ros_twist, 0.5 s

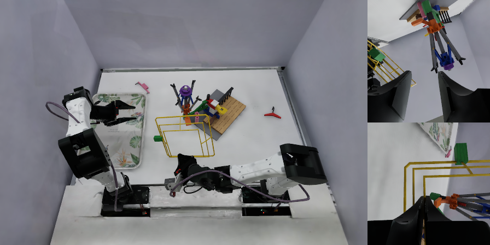R 130 70 137, 53 73 -42, 42 20 88, 3. L 299 273 221, 31 -71 -63, 93 8 36, 41. Camera -173 54 959, 50 0 -87, -1 -100 0

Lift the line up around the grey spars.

right_twist: {linear: {x: 0.035, y: -0.059, z: 0.042}, angular: {x: -0.31, y: -0.38, z: 0.02}}
right_gripper: {position: 0.000}
left_twist: {linear: {x: -0.035, y: -0.107, z: -0.014}, angular: {x: -0.09, y: 0.22, z: -0.30}}
left_gripper: {position: 0.040}
